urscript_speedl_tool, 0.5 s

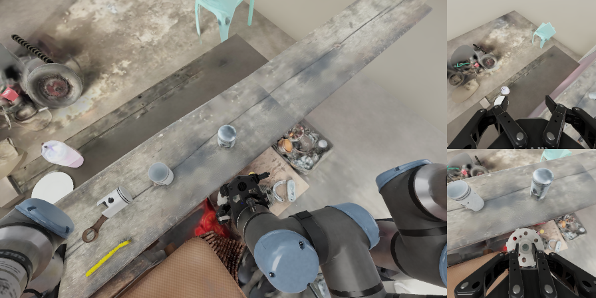R 50 593 52, -15 92 35, 93 1 37, 33. L -564 238 234, 1 89 45, 100 -2 3, 87. Camera 646, 3 95 32, 100 -3 0

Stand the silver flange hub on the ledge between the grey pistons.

speedl(in_tool([0.187, -0.074, 0.113, 0.00, 0.00, 0.00]), a=5) # right
rq_move(255) # right
speedl(in_tool([0.000, 0.000, 0.000, 0.00, 0.00, 0.00]), a=5) # left
rq_move(0) # left
